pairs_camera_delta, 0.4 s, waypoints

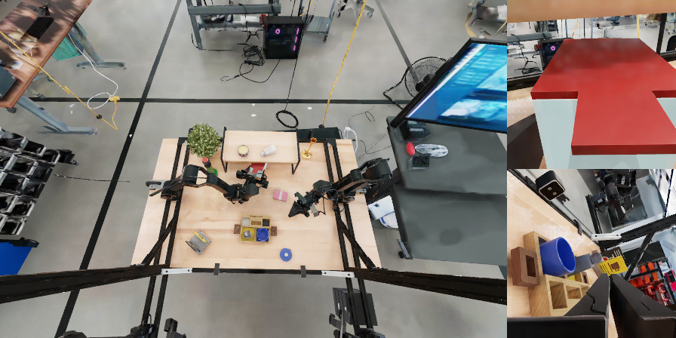R 175 217 900, -79 60 -13, -33 -60 -73, 0. L 20 -1 1056, 37 -78 51, 93 33 -16, 70. Camera 1037, 0 -42 -91

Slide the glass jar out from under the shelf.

R: rotation rx=+0.0 ry=-0.1 rz=+0.0 | L: position x=-31 y=+93 z=-40 rotation rx=+0.3 ry=+11.0 rz=+24.6 grip=-10
